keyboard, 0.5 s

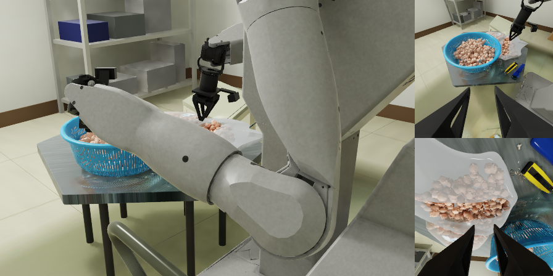R -17 445 1340, -16 99 3, -36 -3 -93, 37. L -221 331 952, 2 53 85, 100 0 -2, 46. Camera 571, 0 36 93, 100 1 0

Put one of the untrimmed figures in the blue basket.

R> d15 r1 w118 k2 e20 l4 x2
